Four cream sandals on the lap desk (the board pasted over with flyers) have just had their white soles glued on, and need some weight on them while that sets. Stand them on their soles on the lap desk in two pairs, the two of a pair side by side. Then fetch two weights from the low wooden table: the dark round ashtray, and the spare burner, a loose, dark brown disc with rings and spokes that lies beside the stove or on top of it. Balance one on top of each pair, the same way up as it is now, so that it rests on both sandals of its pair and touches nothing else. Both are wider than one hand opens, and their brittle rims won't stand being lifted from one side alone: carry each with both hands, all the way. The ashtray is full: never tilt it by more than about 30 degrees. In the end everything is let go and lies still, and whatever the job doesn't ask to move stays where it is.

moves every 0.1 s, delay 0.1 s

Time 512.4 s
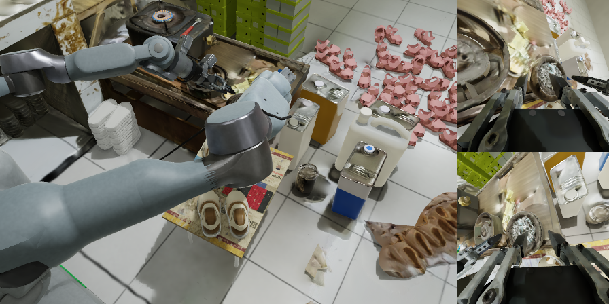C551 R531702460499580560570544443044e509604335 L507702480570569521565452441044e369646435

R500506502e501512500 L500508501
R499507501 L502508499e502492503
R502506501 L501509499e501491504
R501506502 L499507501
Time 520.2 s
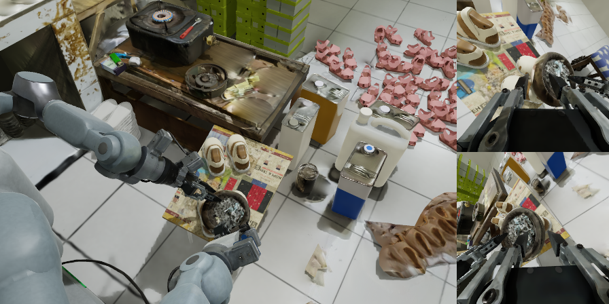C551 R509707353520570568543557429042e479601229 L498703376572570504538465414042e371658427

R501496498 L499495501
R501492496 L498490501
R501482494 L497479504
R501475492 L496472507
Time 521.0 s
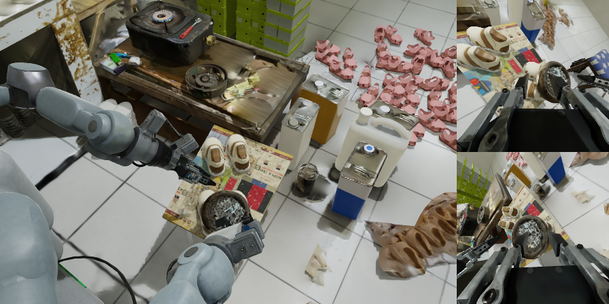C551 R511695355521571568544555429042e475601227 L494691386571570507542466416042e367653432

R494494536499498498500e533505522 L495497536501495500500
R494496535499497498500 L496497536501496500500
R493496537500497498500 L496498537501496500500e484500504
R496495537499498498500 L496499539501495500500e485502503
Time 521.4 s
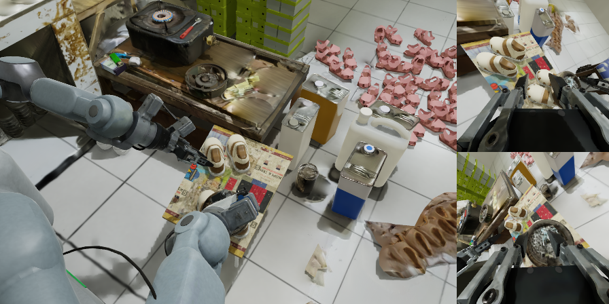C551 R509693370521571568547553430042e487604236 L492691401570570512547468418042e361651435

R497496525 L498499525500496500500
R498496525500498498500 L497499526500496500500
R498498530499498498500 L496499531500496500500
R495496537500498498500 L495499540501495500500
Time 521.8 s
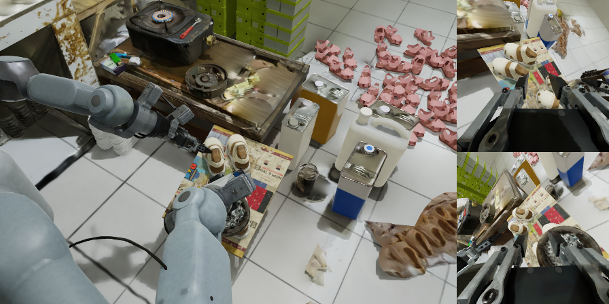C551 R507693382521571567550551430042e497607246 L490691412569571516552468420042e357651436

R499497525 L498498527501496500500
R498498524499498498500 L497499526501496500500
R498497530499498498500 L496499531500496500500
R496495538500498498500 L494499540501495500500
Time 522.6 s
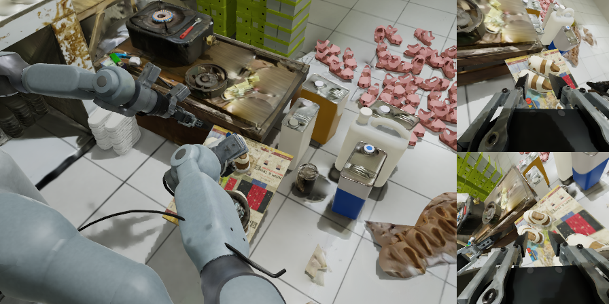C551 R504690406521571567556547432042e511613270 L486691436566571525560470425042e349649438

R499498524e506512523 L495498527
R498499524499499499500 L494498527501497500500
R498500530499498498500 L492499531501497500500
R496498537500497498500 L490498539501496500500
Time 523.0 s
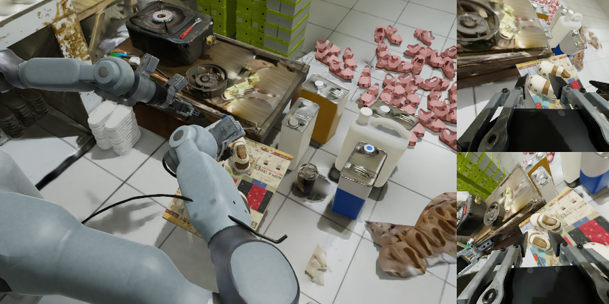C551 R503690418522571566558545432042e514616283 L483691447565571527562471427042e345647440

R500500524 L493498527500497500500
R500499524499499498500 L494498526500497500500
R499501530 L492498531501497500500
R496500537499498498500e500512536 L489498540501496500500
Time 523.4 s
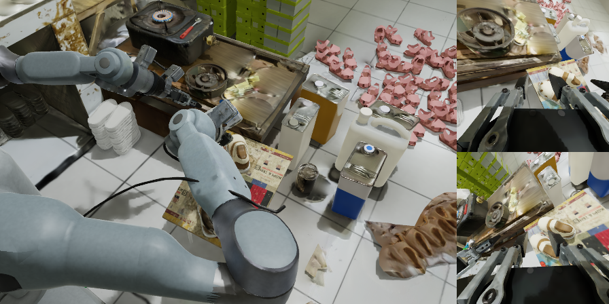C551 R502690430522572566561543433042e515618295 L479691458563571530565472430042e341645440

R500500524e499510523 L493498527
R499501524499499499500 L493498527501497500500
R499502530499499498500 L492498532501497500500e494487505
R497501537500498498500 L489498540501496500500e493485506
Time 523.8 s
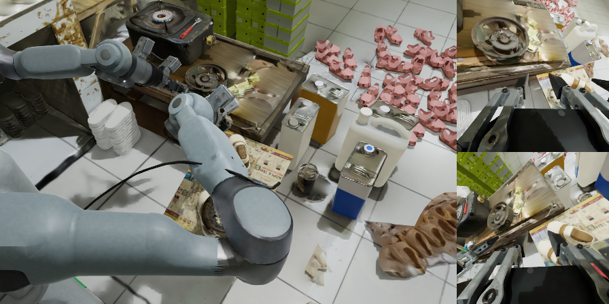C551 R501690442523572566563541434042e515621307 L476691470562571533568472432042e339643441

R500500524 L492499528501497500500
R501500524499499498500 L492500525500497500500
R499500532499498498500 L491500530500497500500
R497500537499498498500e490509534 L488499539501496500500
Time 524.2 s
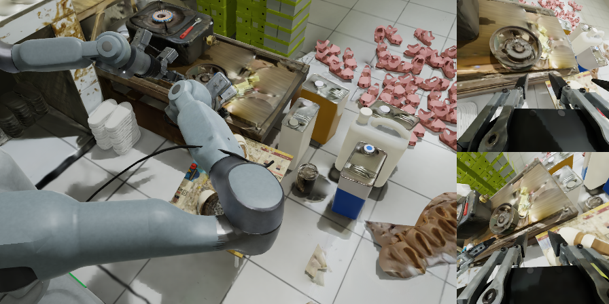C551 R499691454523572565566538435042e513622319 L473692481561571535570472435042e337639443

R501500524e493509521 L492498528501497500500
R500502524499500499500 L492498527501497500500e499488504
R499503530499499498500 L492498532500497500500e499486505
R497501536499498497500 L487498540501496501500
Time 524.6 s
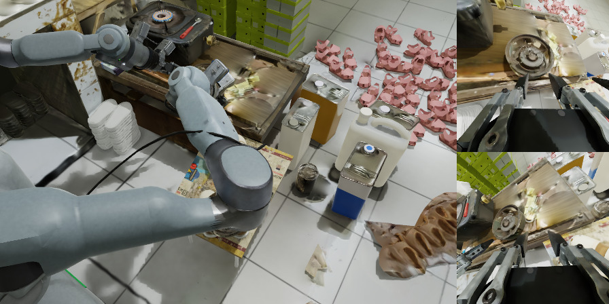C551 R498691466523572565567536436042e509624330 L470691493560571538573473437042e336637443

R501500524 L491499528501497500500
R502503524500499499496 L494502526501497500496
R501506530499498498500 L495505529500497500500
R499507532 L494505532500497500500e507490503
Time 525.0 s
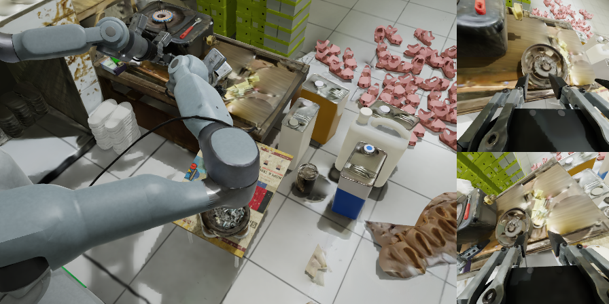C551 R497692477523572565570534437040e505625340 L467692504558571541575473440039e337634444

R502504520e488508517 L496503522e505489503
R505507514e491510511 L500505516
R503510514 L505507512500499500500
R500510514499499499500 L503508512
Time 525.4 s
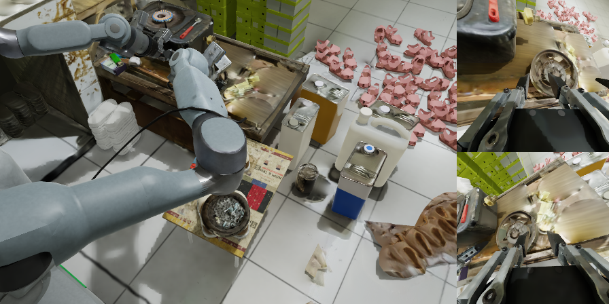C551 R498694485524572565570533437039e500627348 L466695511557571542576474441039e340632445

R502508511 L502506511
R502507508 L502505509e507493502
R502506506 L502504506e506491502
R501507504 L502502506
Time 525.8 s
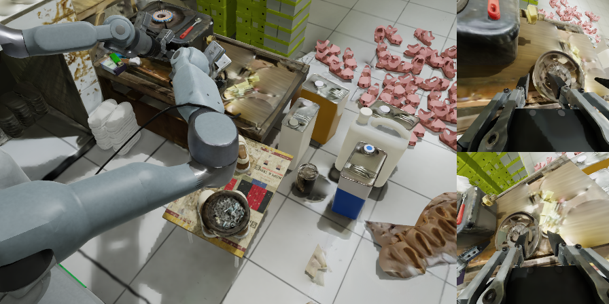C551 R499696489525572565571532437039e497628352 L467697515556571542577474441039e343631445

R500507504 L503503505
R500508504 L505505504
R501507504 L505505503
R501506502 L502504502
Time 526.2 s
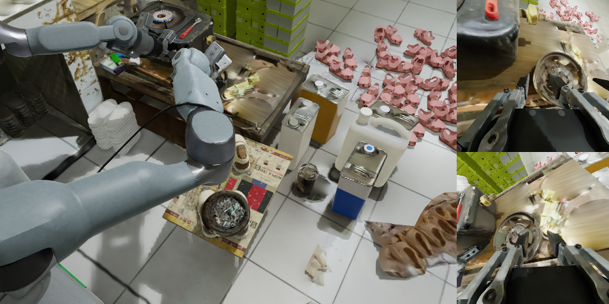C551 R499699491524572565571532437039e496629353 L469699516557571542577474441039e344631445

R500503500 L501502502
R498502500 Le502494501
R498502500 Le501494501
R498502500 L501498501
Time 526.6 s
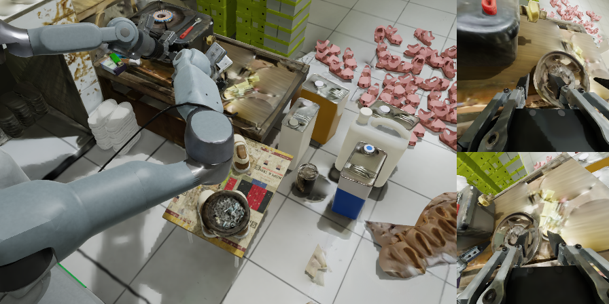C551 R499699491525572564571532437039e495629354 L468700516556571542577474442039e345630445

R498502500 L501498501
hold
hold
hold
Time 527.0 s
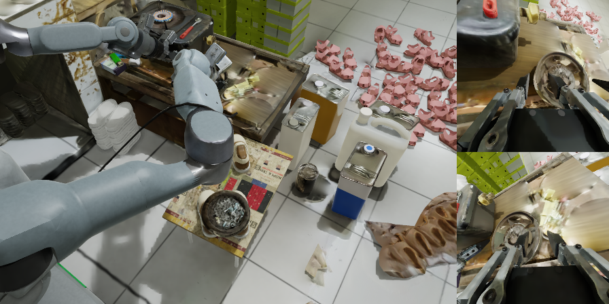C551 R499700491524573564571532437039e495629354 L469699516556571543577474442039e346630445

hold
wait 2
R502505504 L504505502
R503510508 L508510504501499500500
R504514508 L507513505
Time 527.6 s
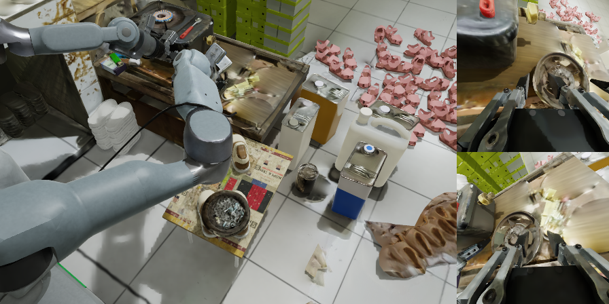C551 R499701493524572565571532438039e494630355 L471700517557570543577474442039e347630445

R505512507 L504515504
R504510505 L502512506
R504507504 L502510505
R503507504 L502509503
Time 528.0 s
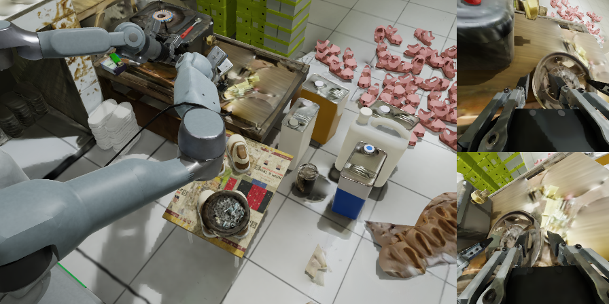C551 R500706495524573565571532437039e491632358 L473705519557570544577474442039e352632445

R503506504 L501508503
R502506503 L502508503e507497500
R502506503 L502508503e508497500
R502505502 L500505503
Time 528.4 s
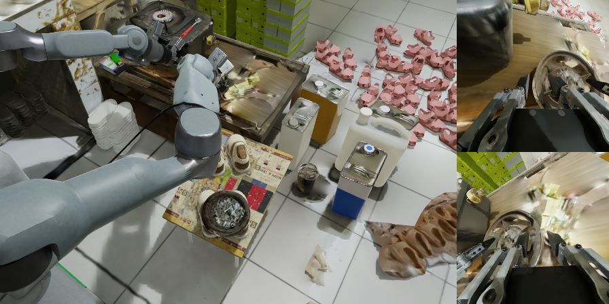C551 R501708497524572565571532437039e489632360 L474708519556570543577474442039e354632444

R501502501500500500461 L499502502500500500461
R501500500500500500461 L499500501500500500461
R500500500500500500474 L499500500500500501474
R500500500500500500486 L500500500500500500486
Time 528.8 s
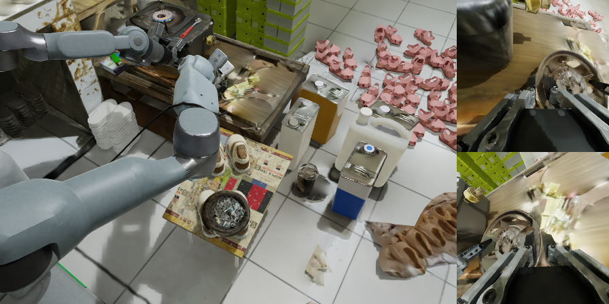C551 R501709497524573564571532437015e488633360 L474708520556570543577474442015e355632444

R500499500500500500486 L500500500500500500486
R500499500500500500486 L500500500500500500486
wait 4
R500497500 L500497500
R500495500 L500494500
R501489496 L502488496
R502483494501501500490 L503482494
R504479484503501500490 L507477485501501499490
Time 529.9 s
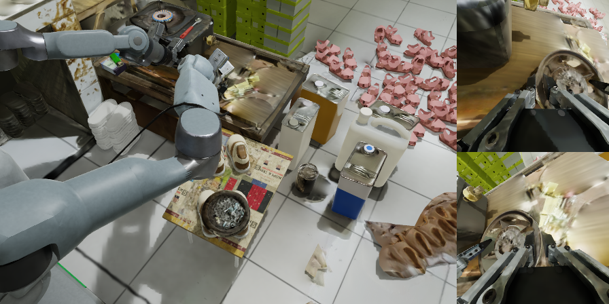C551 R501707494525573563571531437015e492632357 L474707517556571543577475442015e354631445

R506479476503502501490 L509476477502502499490
R506484469503502501490 L511481471503502499490
R505487469503502501490 L511484471503502499490
R505490471503502501490e518507468 L510488473502502500490
